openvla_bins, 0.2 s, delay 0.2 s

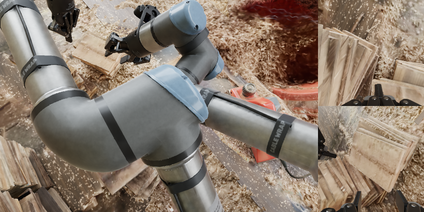R -136 -153 755, -67 14 73, 73 31 61, 53. L -295 -221 793, -13 58 80, 38 -72 58, 0. Camera 811, 0 -37 -93

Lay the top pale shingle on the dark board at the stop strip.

126 128 129 128 129 130 151 126 127 130 127 129 129 0
